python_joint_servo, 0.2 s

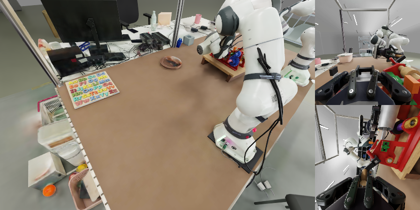R joints 96 -53 -88 -162 66 139 -69, 271 -189 243, -15 99 -2, 16 0 -99, 20. L joints -12 42 -30 -102 -103 123 151, 470 -101 229, -12 -99 1, -99 12 -3, 45. Camera 4 1086 669, 47 -45 -76, -62 -78 7
right.servo_j([1.668, -0.919, -1.530, -2.827, 1.155, 2.434, -1.211])
right.gripper.move(0.020)
left.servo_j([-0.214, 0.735, -0.525, -1.778, -1.792, 2.149, 2.631])
left.gripper.move(0.045)

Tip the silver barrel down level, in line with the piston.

right.servo_j([1.698, -0.910, -1.589, -2.862, 1.152, 2.453, -1.276])
right.gripper.move(0.000)
left.servo_j([-0.214, 0.734, -0.528, -1.788, -1.815, 2.160, 2.645])
left.gripper.move(0.005)
